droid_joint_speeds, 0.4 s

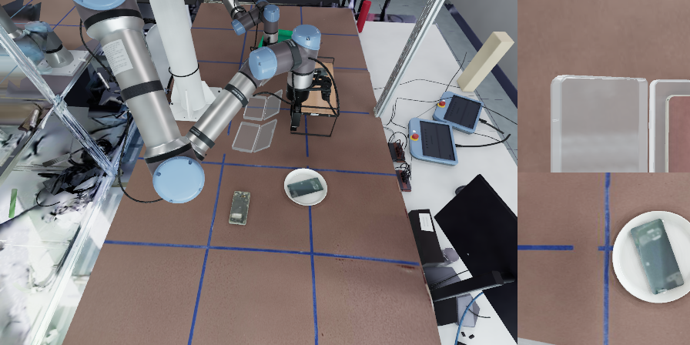R joints 68 -69 121 -120 131 30, 499 -419 313, 0 0 -100, 0 -100 0, 88. L joints -33 -109 -108 -95 -112 32, 391 247 71, 0 0 -100, -99 15 0, 88. Camera 418 -1109 991, -3 56 -83, 100 7 1

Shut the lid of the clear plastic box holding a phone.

[0.00, 0.00, 0.00, 0.00, 0.00, 0.00, 0.00, 0.20, 0.23, -0.31, 0.03, 0.14, -0.16, 0.00]
